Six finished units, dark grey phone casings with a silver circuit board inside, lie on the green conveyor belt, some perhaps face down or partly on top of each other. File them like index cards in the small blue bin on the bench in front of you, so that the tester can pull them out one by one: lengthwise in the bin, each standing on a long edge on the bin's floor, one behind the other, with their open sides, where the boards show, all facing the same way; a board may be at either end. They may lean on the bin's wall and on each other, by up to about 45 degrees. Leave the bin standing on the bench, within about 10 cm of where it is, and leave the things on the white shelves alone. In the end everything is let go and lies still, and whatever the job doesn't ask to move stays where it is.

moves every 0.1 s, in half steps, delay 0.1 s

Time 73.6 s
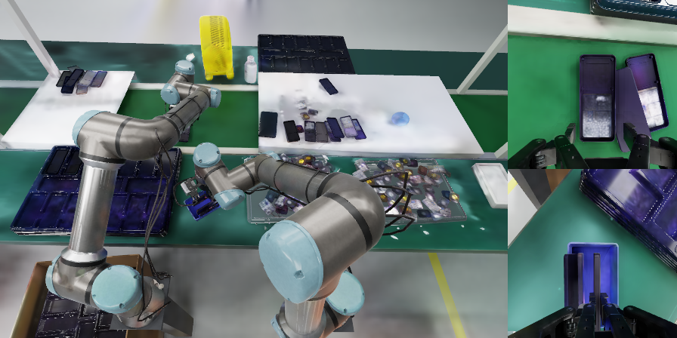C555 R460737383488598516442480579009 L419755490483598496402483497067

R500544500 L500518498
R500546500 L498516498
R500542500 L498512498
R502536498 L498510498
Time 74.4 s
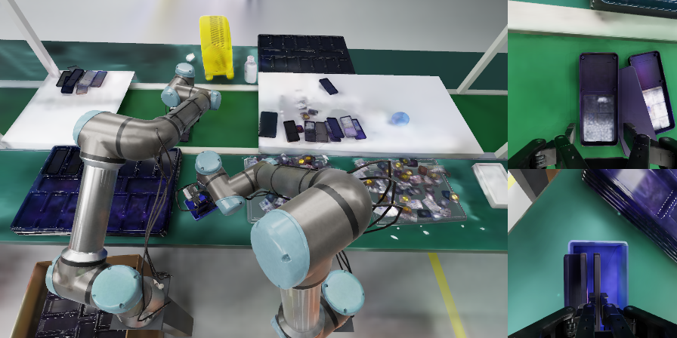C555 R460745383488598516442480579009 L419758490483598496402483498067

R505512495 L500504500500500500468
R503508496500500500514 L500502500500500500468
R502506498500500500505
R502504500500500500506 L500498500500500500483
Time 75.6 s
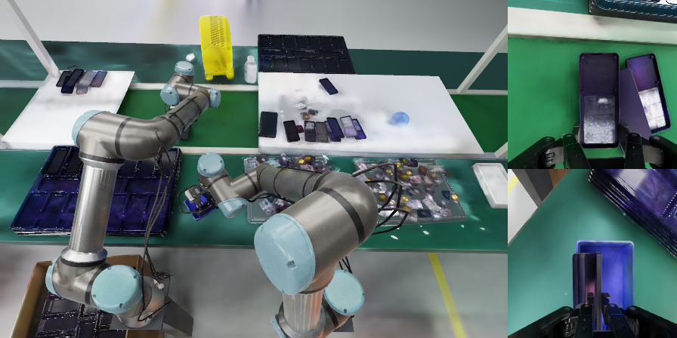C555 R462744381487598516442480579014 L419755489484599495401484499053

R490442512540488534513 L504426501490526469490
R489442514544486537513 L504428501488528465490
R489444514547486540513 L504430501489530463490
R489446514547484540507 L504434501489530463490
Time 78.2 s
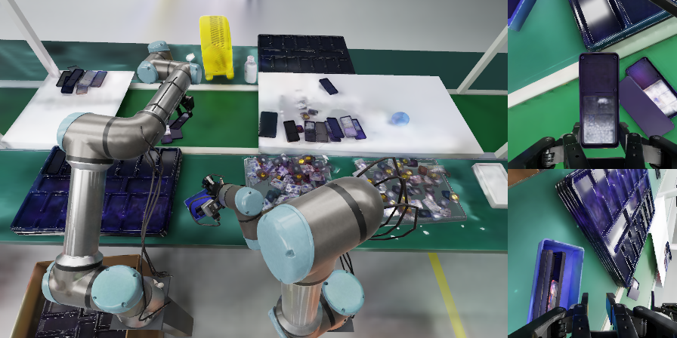C555 R459728385447567552452426547027 L427735482522595479410528533053

L632496311488530467490
L633498283486532465490
L629500262487532463490
L597500311489524471490
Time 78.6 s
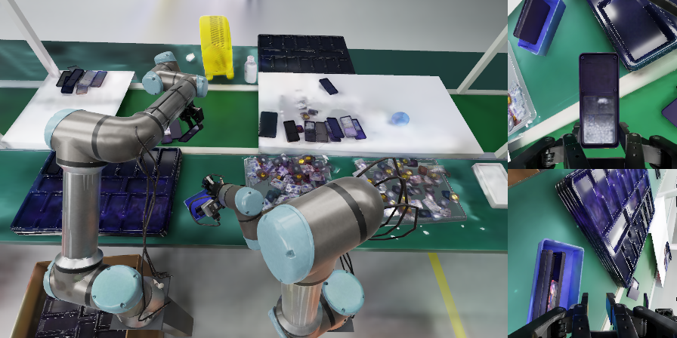C555 R459728385447567552452426547027 L442735461531591471419541542053

L589502299489524471490
L579502291490524469490
L574504272490524469490
L568504263490524468490
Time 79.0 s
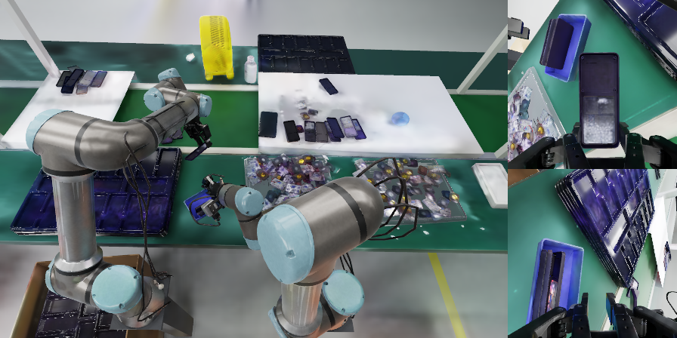C555 R459728385447567552452426547027 L454735436538585464429552547053

L556504270490522469490
L542506290491520474490
L532504325492516478490
L521504370495512485490
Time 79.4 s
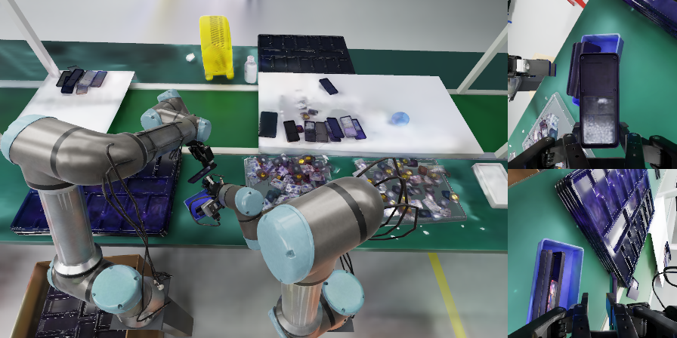C555 R459728385447567552452426547027 L461735409545578456441563551053

L512502415496508489490
L507502451497504493490
L505502476
L502502488
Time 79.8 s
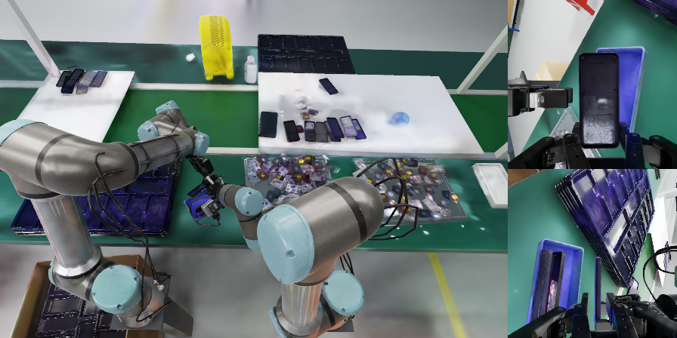C555 R459728385447567552452426547027 L463736397547575453446566552053

L501502496
L500500498
hold
hold
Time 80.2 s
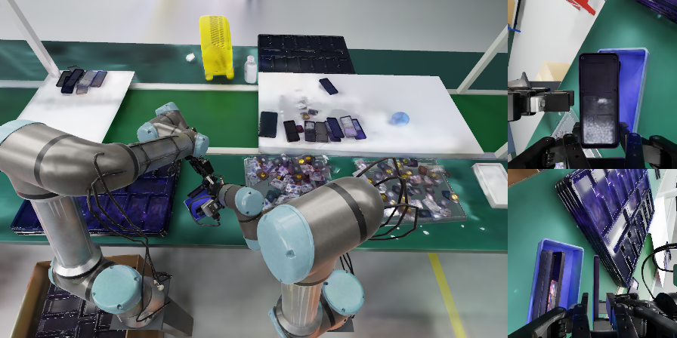C555 R459728385447567552452426547027 L463736396548574453447567552053

hold
R497504504
R495508505
R492512509
R490510512
R488510512
R490510512
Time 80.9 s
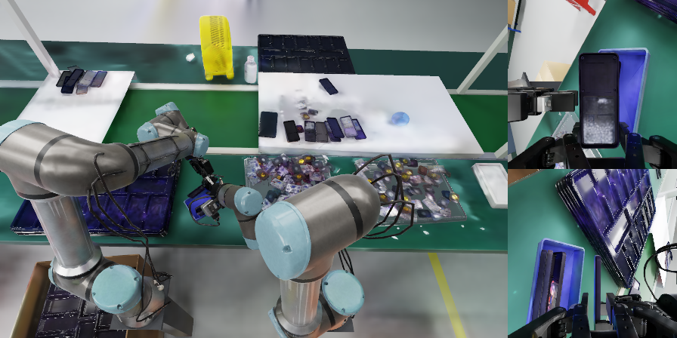C555 R458730385447567552452426547027 L463736395548574453447567552053

R490510510
R492508509
R492506509
R492506509
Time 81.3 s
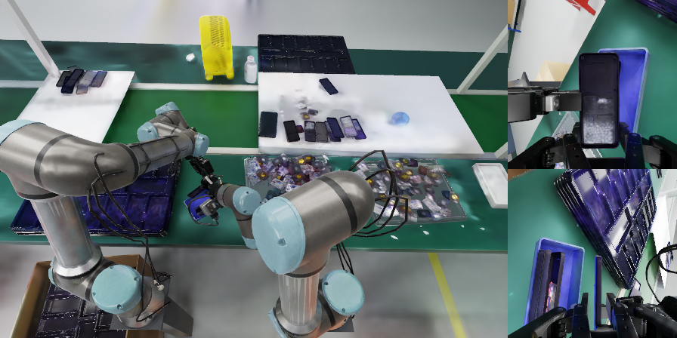C555 R457731386447567552452426547027 L463735396548574453447567552053

R493504507
R495502505
R497502504
R497500504500500500473
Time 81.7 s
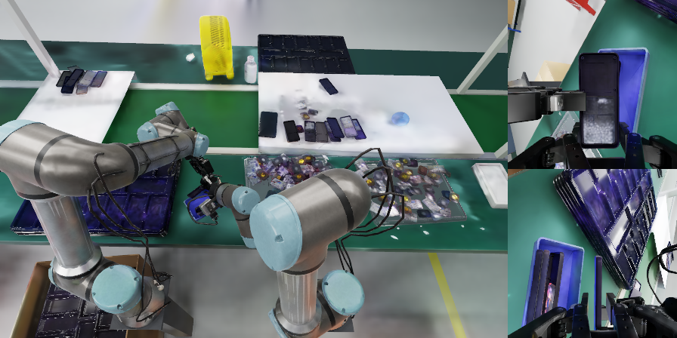C555 R457732387447567552452426547027 L463736396548574453447567552053

R497500504500500500473
R497500504500500500474
hold
R500500500500500500482
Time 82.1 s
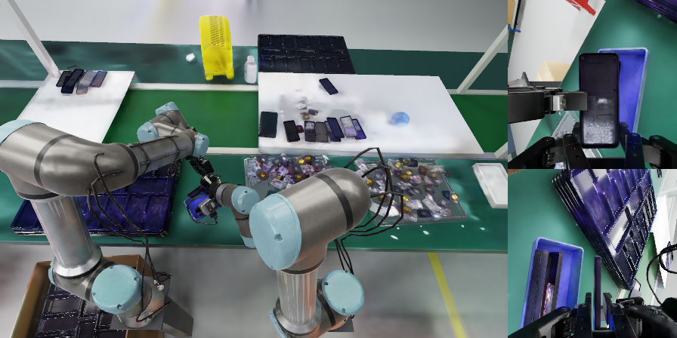C555 R456732387447567552452426547019 L463736396548574453447567552053

R500500500500500500492
R500500500500500500492 L500500500500500500515
R500500500500500500492 L500500500500500500515
L500500500500500500515
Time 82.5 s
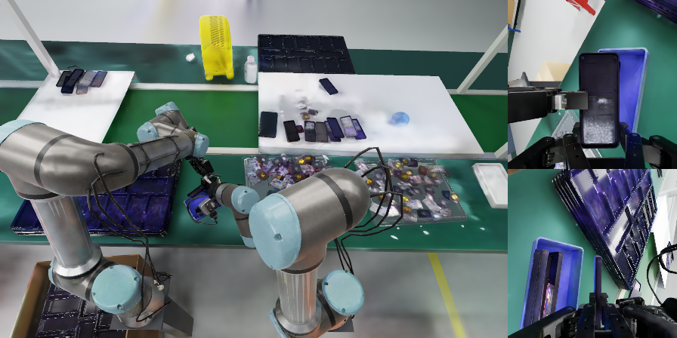C555 R456732387447567552452426547009 L463736396548574453447567552053

L500500500500500500515
L500498500500500500509
L500496502
L498496502
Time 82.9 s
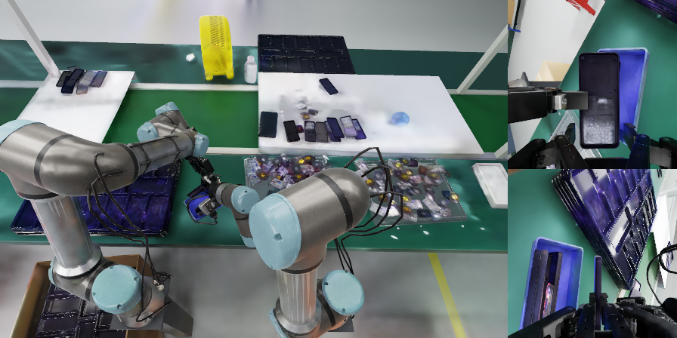C555 R456732387447567552452426547009 L463736396548574453447567552067

L497494504
L497492506
L495492505
L495492505
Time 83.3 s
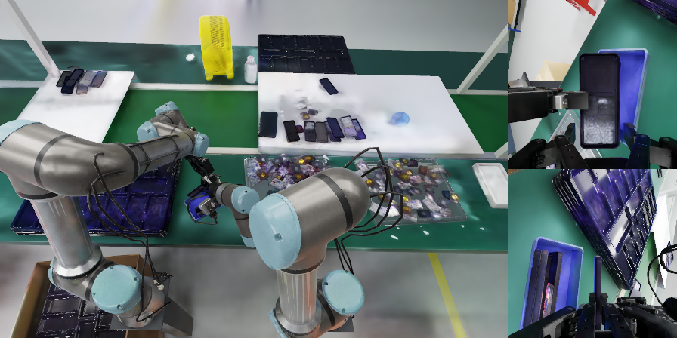C555 R456732387447567552452426547009 L463735396548574453447567552067

L495492505
L495492505
L497492506
L497492506
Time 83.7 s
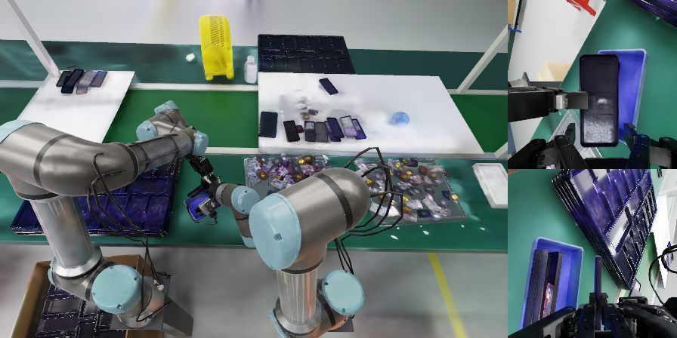C555 R456732387447567552452426547009 L462735396548574453447567552067

L497494504
L499496504
L500496502
hold
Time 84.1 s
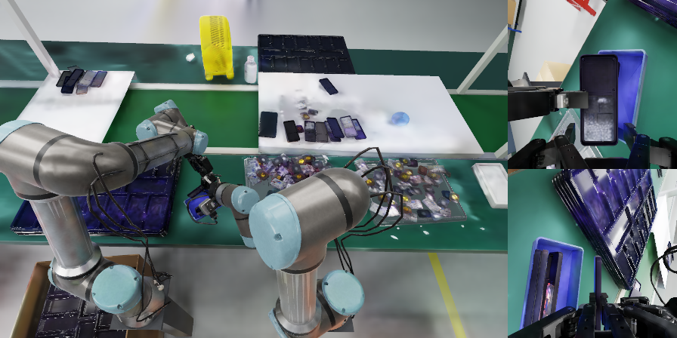C555 R456732387447567552452426547009 L462734397548574453447567552067

hold
L496500511502498502500
L489508537500494510500
L475518579502484523500
L457530626501474539500
L435542677502462553500
L413550722504450566500
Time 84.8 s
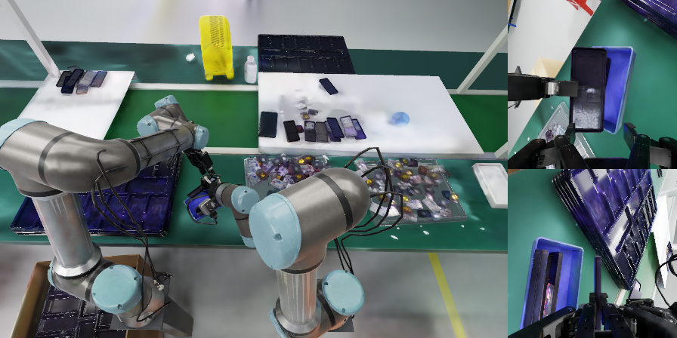C555 R456732387447567552452426547009 L459735405544578456439562549067

L389558758508438575500
L407546706507448560500
L388548721510442563500
L370548732514434566500
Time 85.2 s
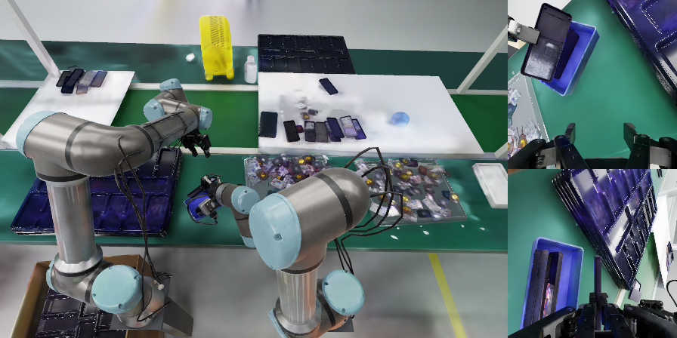C555 R456732387447567552452426547009 L448741432529590466415540535067

L393538685513446551500
L374540702516438556500
L358538707521432559500
L340536716525426562500
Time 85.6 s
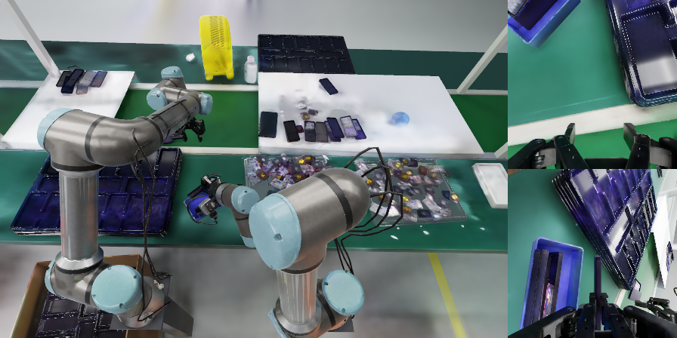C555 R456732387447567552452426547009 L434745457513596477402517514067

L372530669521440549500
L370526656522442545500
L378522637521446541500
L387518621521450537500
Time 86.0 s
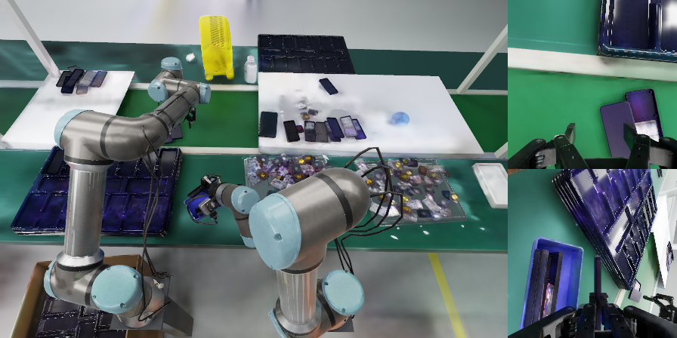C555 R456732387447567552452426547009 L418749480496599487401494487067

L409514594517460530500
L437512563513474519500
L463510536506484511500
L481508517503492505500
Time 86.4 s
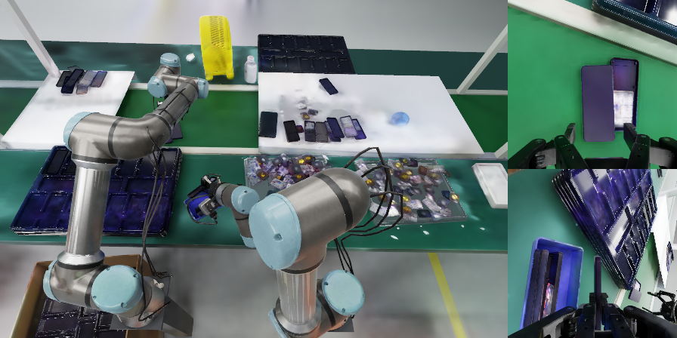C555 R456732387447567552452426547009 L406750492485599493406483469067

L491508506
L495508503
L498508502
L500506500
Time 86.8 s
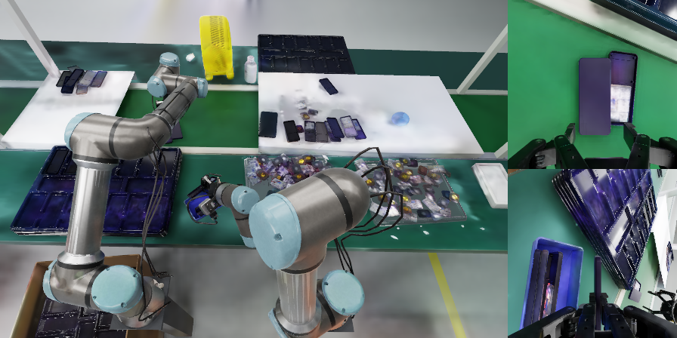C555 R456732387447567552452426547009 L404750494484598494407482467067

L500504500
hold
hold
hold
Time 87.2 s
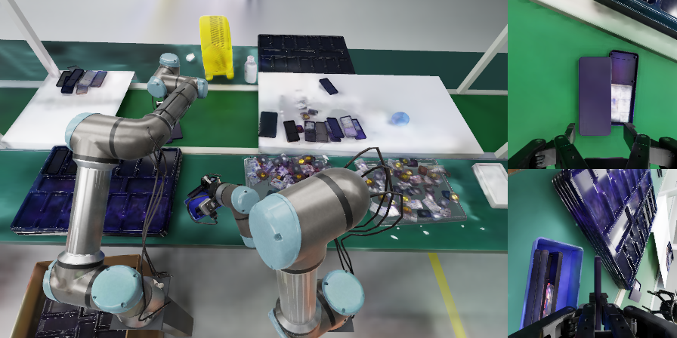C555 R456732387447567552452426547009 L404751494483598494407482467067

R502500498492500488492
R502502498482498478492
R502500498472498466492
R503500496467496459492
R503498496464496456492
